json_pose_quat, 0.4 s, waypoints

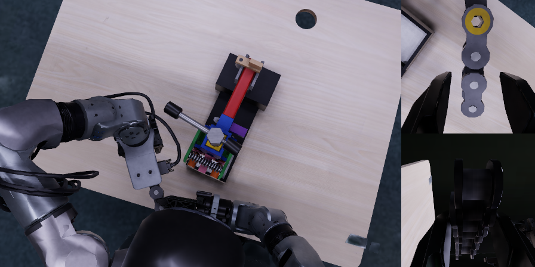R 120 91 119, -14 99 0, 0 -1 100, 31. L 192 150 154, -17 -9 -98, -55 84 2, 42. Camera 112 11 1082, 16 5 -99, 32 -95 0
{"right": {"position": [0.120, 0.091, 0.119], "rotation": [0.049, 0.053, -0.703, -0.707], "gripper": 0.031}, "left": {"position": [0.192, 0.150, 0.154], "rotation": [0.097, 0.285, -0.954, 0.018], "gripper": 0.042}}

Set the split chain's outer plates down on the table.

{"right": {"rotation": [0.049, 0.052, -0.703, -0.707], "gripper": 0.000}, "left": {"position": [0.188, 0.145, 0.150], "rotation": [0.112, 0.285, -0.952, 0.026]}}
